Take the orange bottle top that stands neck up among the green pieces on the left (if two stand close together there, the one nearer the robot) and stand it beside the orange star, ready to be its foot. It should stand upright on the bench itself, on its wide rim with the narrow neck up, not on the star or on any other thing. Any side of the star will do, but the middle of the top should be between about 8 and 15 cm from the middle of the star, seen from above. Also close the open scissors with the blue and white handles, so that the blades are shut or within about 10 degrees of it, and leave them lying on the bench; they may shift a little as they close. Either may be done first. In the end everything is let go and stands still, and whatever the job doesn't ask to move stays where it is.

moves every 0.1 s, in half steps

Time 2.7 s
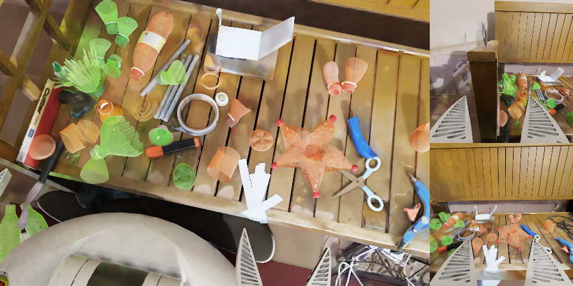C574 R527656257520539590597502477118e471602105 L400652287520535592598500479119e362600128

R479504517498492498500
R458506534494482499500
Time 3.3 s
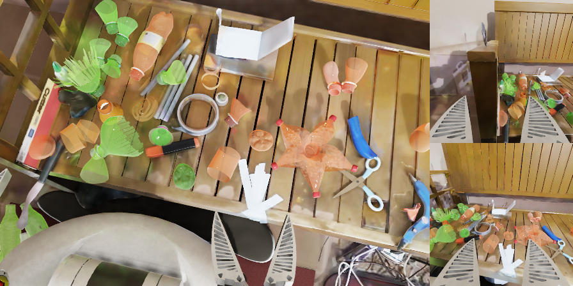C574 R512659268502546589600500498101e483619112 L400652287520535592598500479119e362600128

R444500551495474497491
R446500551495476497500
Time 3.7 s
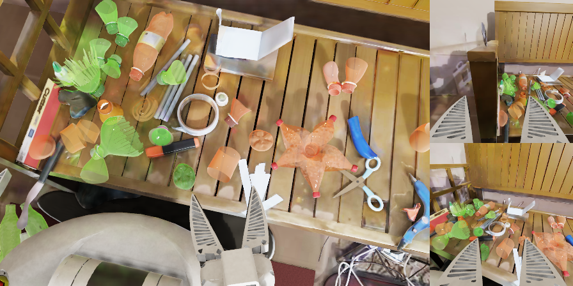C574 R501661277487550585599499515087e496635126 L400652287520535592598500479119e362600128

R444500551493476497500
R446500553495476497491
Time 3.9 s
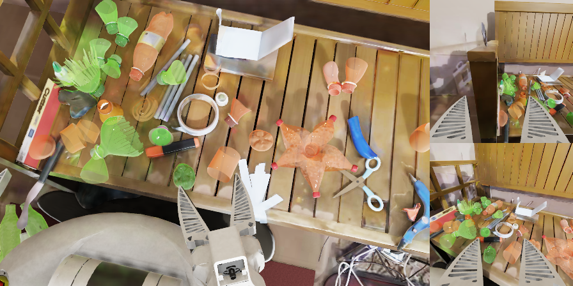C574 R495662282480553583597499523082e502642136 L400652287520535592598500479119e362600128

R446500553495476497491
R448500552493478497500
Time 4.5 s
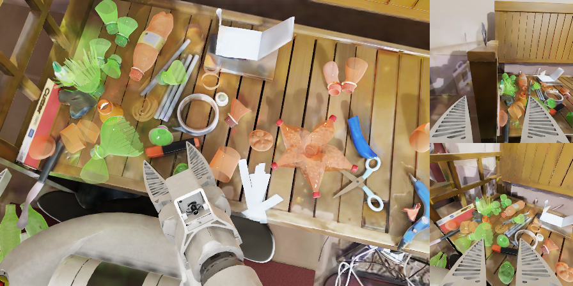C574 R477663294465559572590501543068e520648167 L400652287520535592598500479119e362600128

R475502543493490489495e589472607
R467504552492490490494
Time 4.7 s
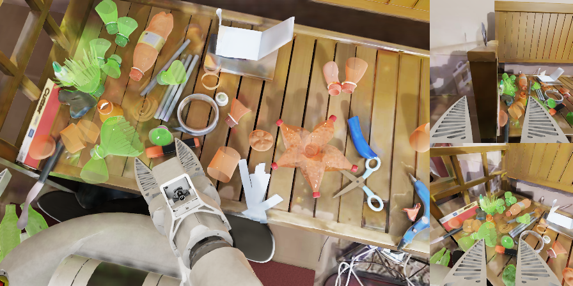C574 R472665297463563568588501547064e528646178 L400652287520535592598500479119e362600128

R467496565493492489500
R486490546498496492500
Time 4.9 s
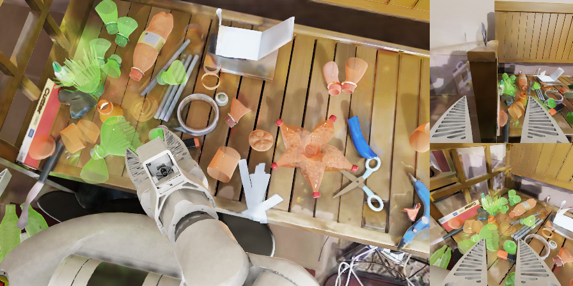C574 R469666302463566566587500549063e531644189 L400652287520535592598500479119e362600128

R483488545499496494495
R456504541492492493495e510470590
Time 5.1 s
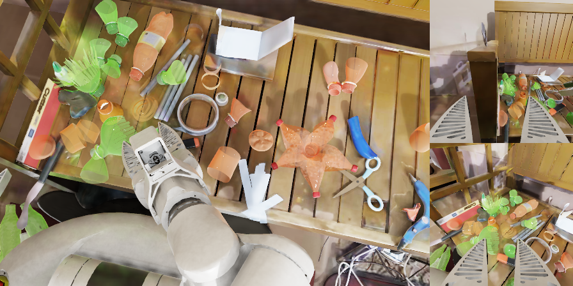C574 R465667305463569563586500551059e531641196 L400652287520535592598500479119e362600128

R453496557492492493500e503462606
R480484548
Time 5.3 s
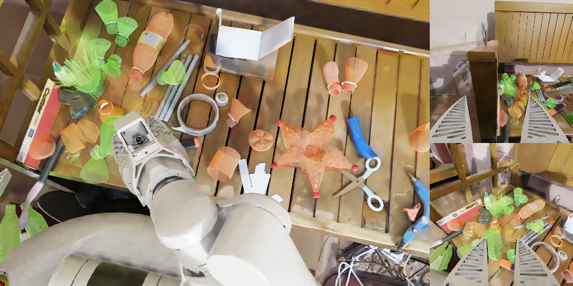C574 R461668309463571560585499553058e531638205 L400652287520535592598500479119e362600128

R473486545499496496500
R450502542493490495500e483466580
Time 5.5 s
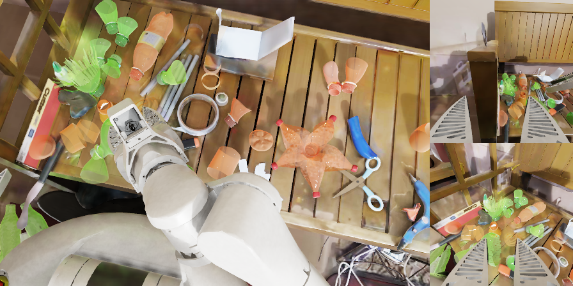C574 R457669312463573557583499555058e530636211 L400652287520535592598500479119e362600128

R441498550491490496500e482452592
R473486543
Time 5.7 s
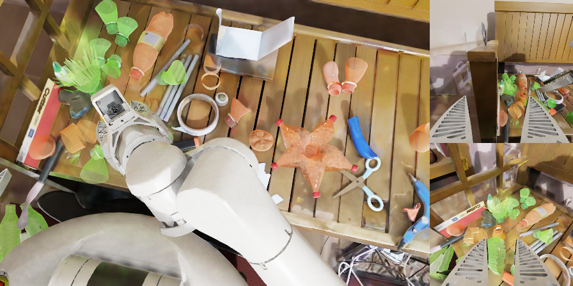C574 R453669317463575554582499558058e528632219 L400652287520535592598500479119e362600128

R472498539497496497493
R457526536492494493493e483462555
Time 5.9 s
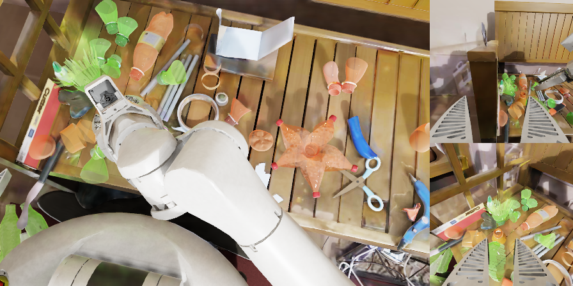C574 R449672319463578551580499559052e526630223 L400652287520535592598500479119e362600128

R456522541492494493500e484456559
R476498538
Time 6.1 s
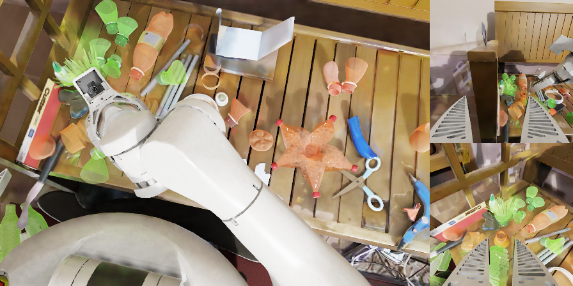C574 R446674323464580548579500561050e525626228 L400652287520535592598500479119e362600128

R483506526500500498500
R483524516e504480518
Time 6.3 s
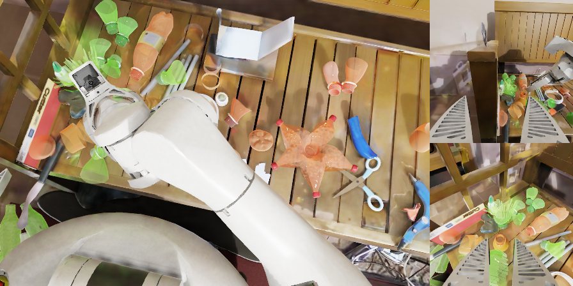C574 R444677324464580547579499561050e524625230 L400652287520535592598500479119e362600128

R483524514498500498500e512474518
R497510521
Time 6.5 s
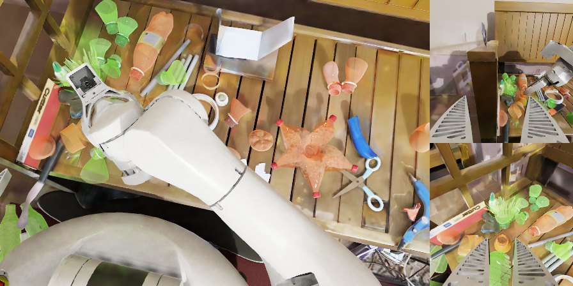C574 R442679325465581547579499561050e525623232 L400652287520535592598500479119e362600128

R495508515
R492510510500500500500
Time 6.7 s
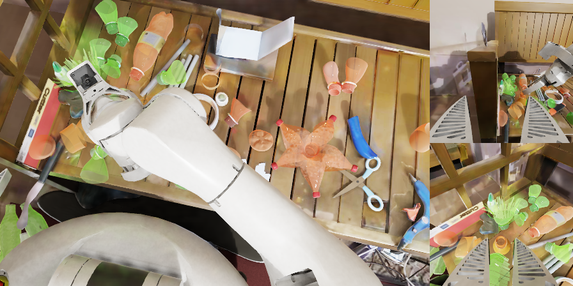C574 R442681326465581547580499561050e525622232 L400652287520535592598500479119e362600128

R491508506e508476517
R491506506500500498500e512472518
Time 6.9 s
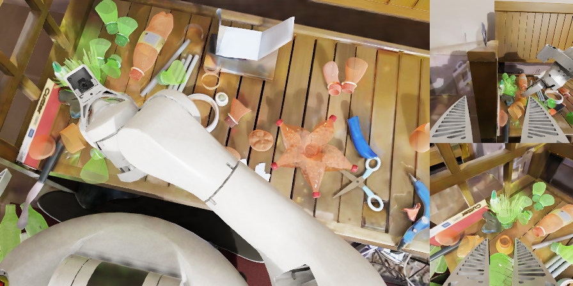C574 R440683326465582546579500561050e525621233 L400652287520535592598500479119e362600128

R504496518
R499500513
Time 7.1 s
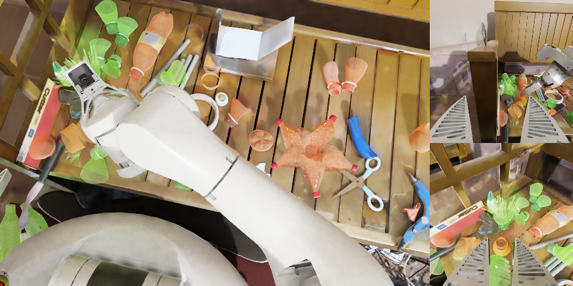C574 R441683327466582546580499561050e526619234 L400652287520535592598500479119e362600128

R493506506498498500500
R495504505e502486510
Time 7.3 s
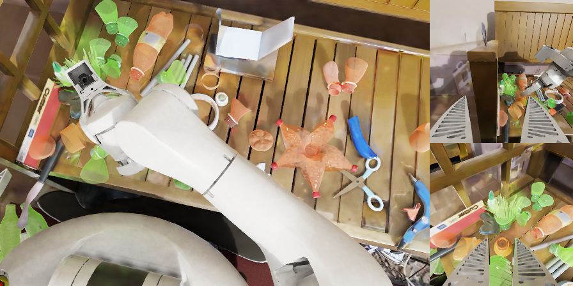C574 R440684327465582545579500561050e525618235 L400652287520535592598500479119e362600128

R497500505
R499494506
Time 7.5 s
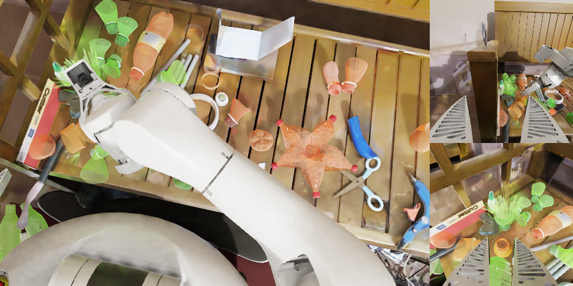C574 R440683328466582545579499561050e526617235 L400652287520535592598500479119e362600128

hold
hold
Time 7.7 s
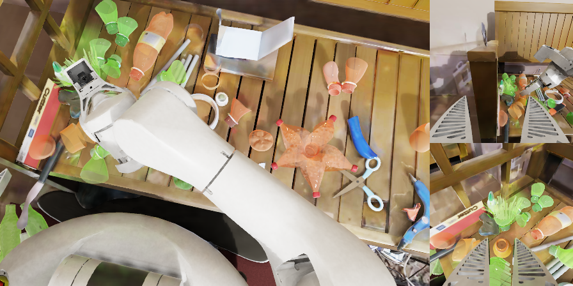C574 R440683328465582545579499561050e526617236 L400652287520535592598500479119e362600128

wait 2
R497510503500500500495
R495518505500500500495
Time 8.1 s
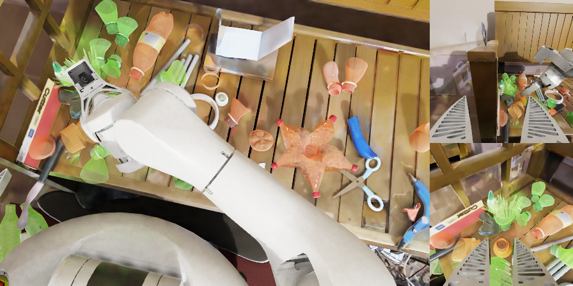C574 R440685328465582545579500561047e526617236 L400652287520535592598500479119e362600128

R496516509500500500494
R495512507
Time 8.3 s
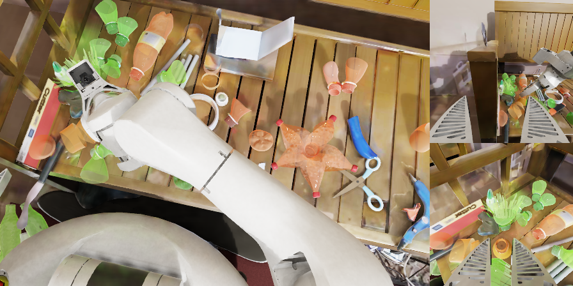C574 R440686329465582545579500561043e525618236 L400652287520535592598500479119e362600128

R495510505
R495506505
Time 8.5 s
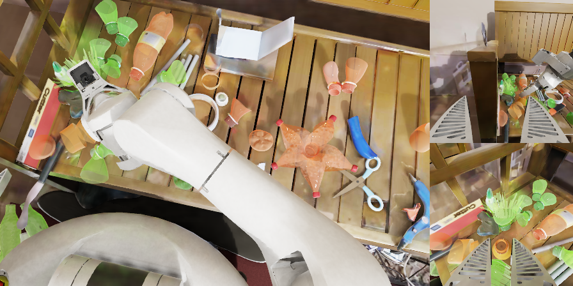C574 R440687329465582545579500561042e525618236 L400652287520535592598500479119e362600128

R497506503502500500495
R498508502502500500495
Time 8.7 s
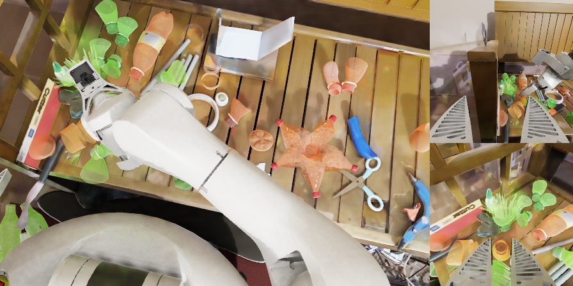C574 R439687330465582545579500561038e525618236 L400652287520535592598500479119e362600128

R498512498500500500495e504496501
R500510498500500500494e504494501
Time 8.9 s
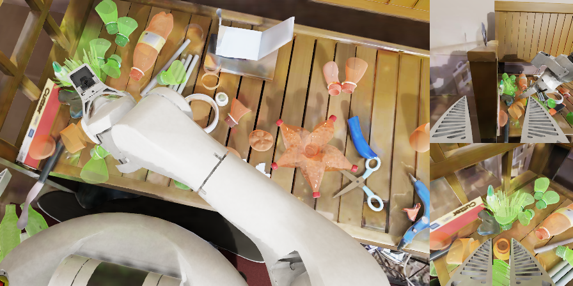C574 R439689329465582545579500561034e525618235 L400652287520535592598500479119e362600128

R503500505502500500494
R500500502500500500494
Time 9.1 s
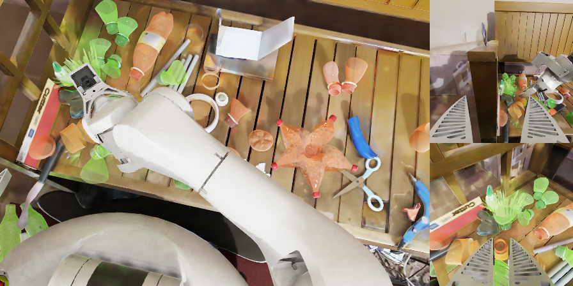C574 R439689329465582545579500561029e525618236 L400652287520535592598500479119e362600128

R500500502500500500494
R498498502502500500494
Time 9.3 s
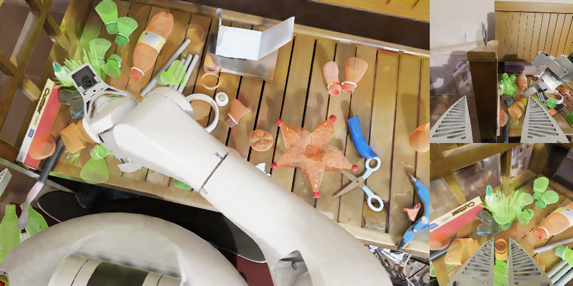C574 R439689329465582545579500561026e525618236 L400652287520535592598500479119e362600128

R498498502502500500494
R500500502500500500494
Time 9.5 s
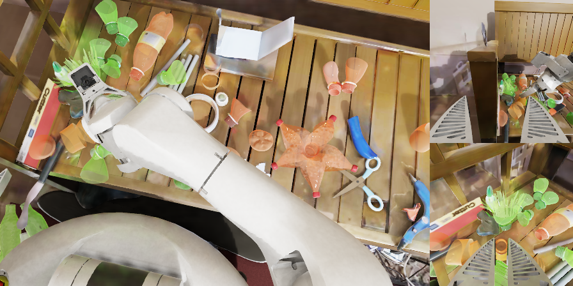C574 R439689329465582545579500561024e525618236 L400652287520535592598500479119e362600128

R500500502500500500494
R500500502502500500495
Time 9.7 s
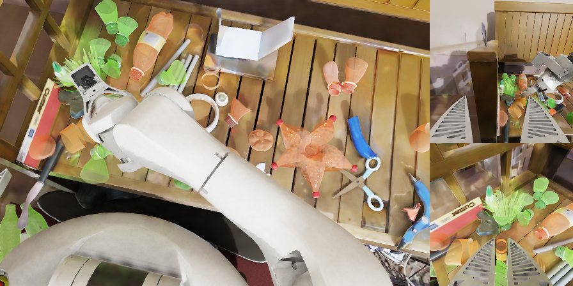C574 R439689329465582545579500561023e525618236 L400652287520535592598500479119e362600128

R500500502502500500507
hold
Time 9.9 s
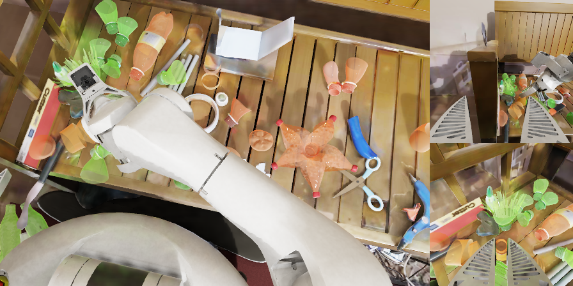C574 R439689329465582546579500561023e525618235 L400652287520535592598500479119e362600128

hold
hold
R499474506
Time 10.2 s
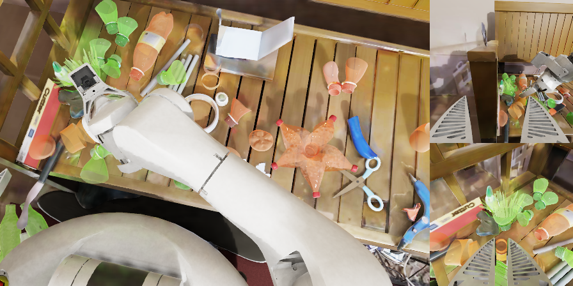C574 R439689330466582546579499561023e525617236 L400652287520535592598500479119e362600128

R498446511
R495410515
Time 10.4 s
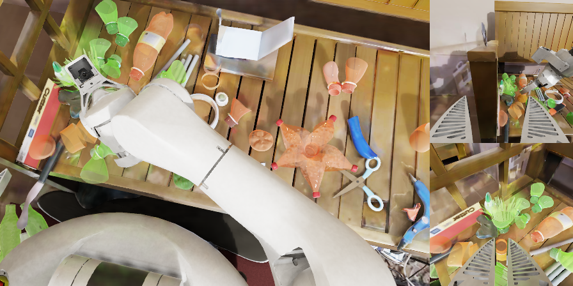C574 R440683331466582546580500560023e525615238 L400652287520535592598500479119e362600128

R498392519
R531404520
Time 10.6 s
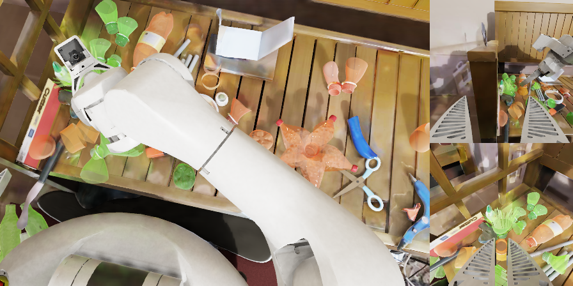C574 R440672333465582546579500561023e525611240 L400652287520535592598500479119e362600128

R565424516
R581460507e562454494
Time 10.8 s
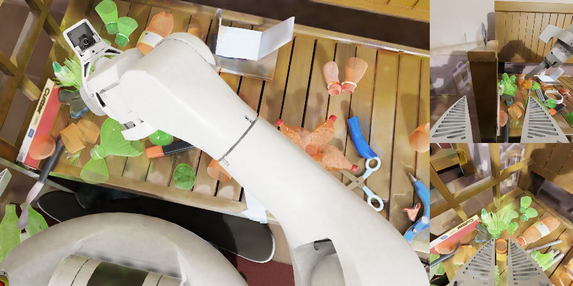C574 R447667334465582545579500561023e530607240 L400652287520535592598500479119e362600128

R578486501e564464486
R579492505
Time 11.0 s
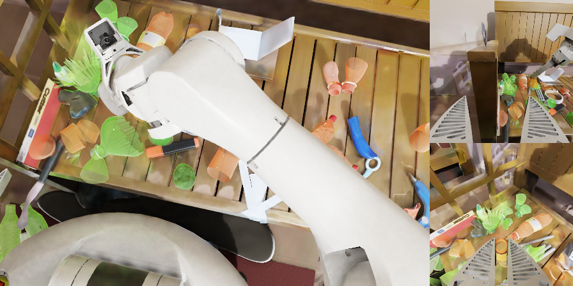C574 R455666333465582545579500561023e536604239 L400652287520535592598500479119e362600128

R550494505
R549498501
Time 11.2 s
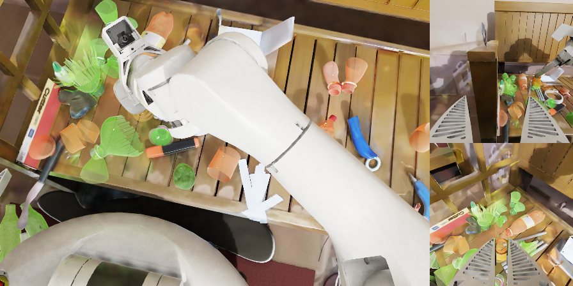C574 R460666334465582546579500561023e540603237 L400652287520535592598500479119e362600128

R561498499e543476480
R578500501e550474475
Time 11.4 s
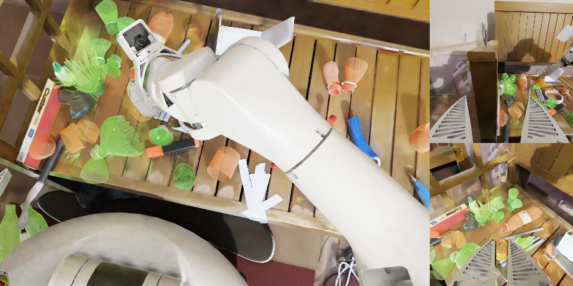C574 R466667333465582545579500561023e544601234 L400652287520535592598500479119e362600128

R551492507
R550496503
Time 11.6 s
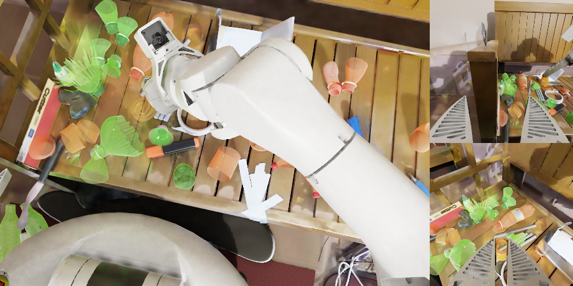C574 R471666333465582546579500561023e547600232 L400652287520535592598500479119e362600128

R559500499
R576500502
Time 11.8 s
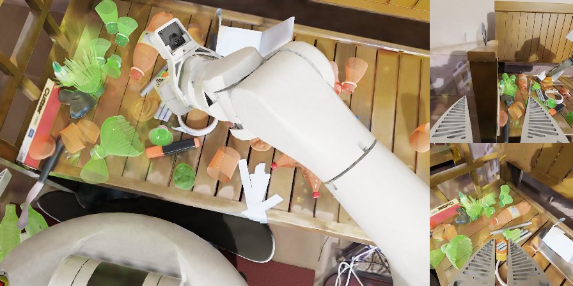C574 R478667333465582545579500561023e550599230 L400652287520535592598500479119e362600128

R548498502
R548498502
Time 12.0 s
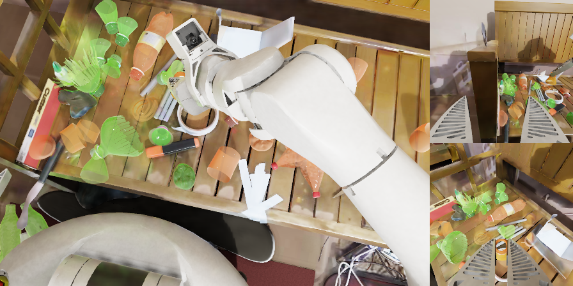C574 R483667333465582546579500561023e553598227 L400652287520535592598500479119e362600128

R561500499
R576500500
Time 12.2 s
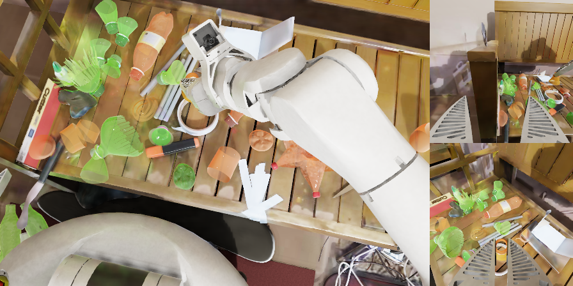C574 R489667333465582545579500561023e556597225 L400652287520535592598500479119e362600128

R548498502
R548498502
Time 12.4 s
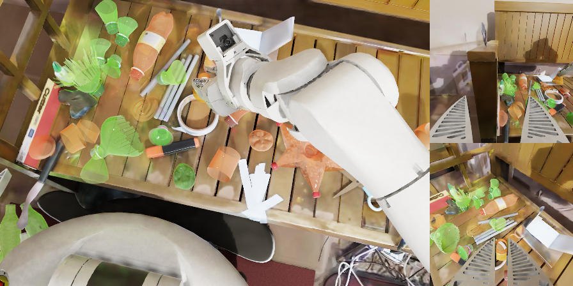C574 R494667333465582546579500561023e558596223 L400652287520535592598500479119e362600128

R562498501
R578498501
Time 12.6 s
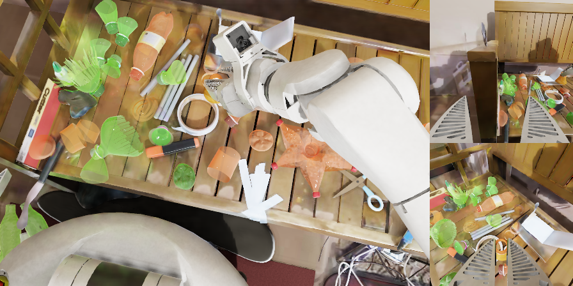C574 R501668333465582545579500561023e559595220 L400652287520535592598500479119e362600128

R550496503
R548498504
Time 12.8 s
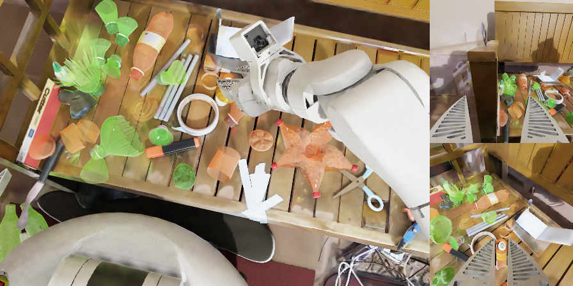C574 R506668333465582546579500561023e561594218 L400652287520535592598500479119e362600128

R560500501
R576500502
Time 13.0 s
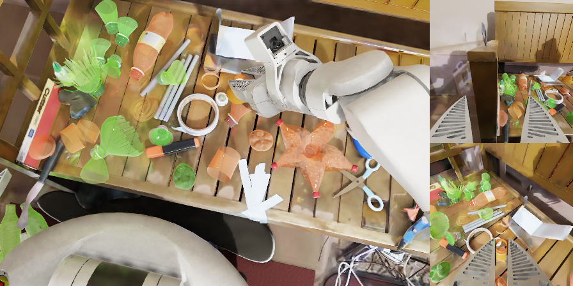C574 R512668333465582545579500561023e562594216 L400652287520535592598500479119e362600128

R548496502
R548496502
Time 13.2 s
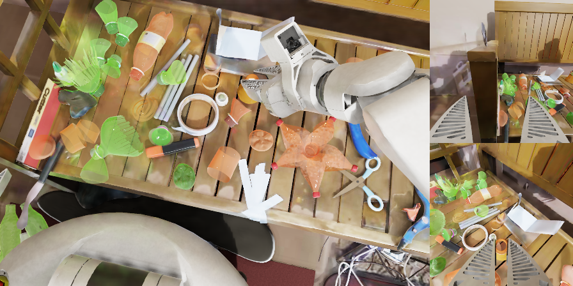C574 R517668333465582546579500561023e563593215 L400652287520535592598500479119e362600128

R562498501
R578498501
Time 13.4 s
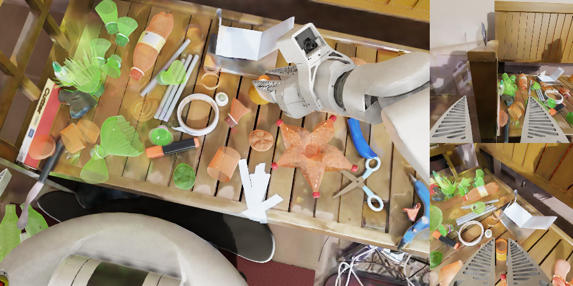C574 R524669332465582545579500561023e564593213 L400652287520535592598500479119e362600128

R548496502
R546498502e501506496
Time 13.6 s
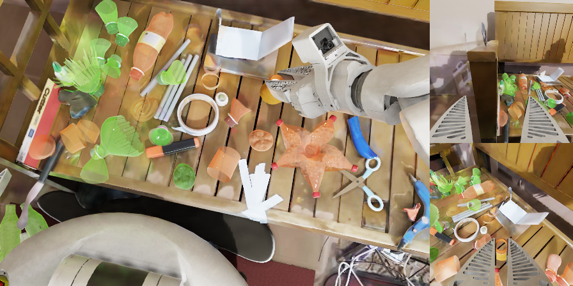C574 R529668333465582546579499561023e565592212 L400652287520535592598500479119e362600128

R560504501e499508496
R573514496
